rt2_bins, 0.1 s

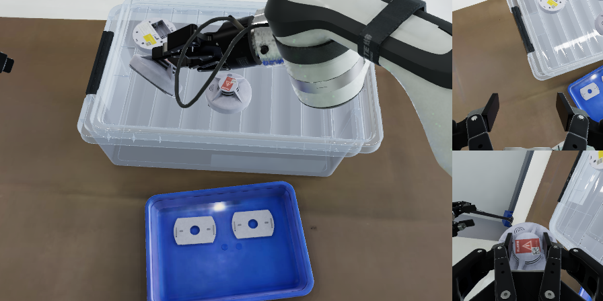R 484 153 366, 6 92 -38, 35 -38 -86, 45. L 416 405 423, 45 -17 -88, -33 -94 1, 73. Camera 1 13 910, 50 4 -87, 7 -100 -1

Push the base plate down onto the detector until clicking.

0 130 133 126 122 115 130 239 128 128 128 128 128 128 45
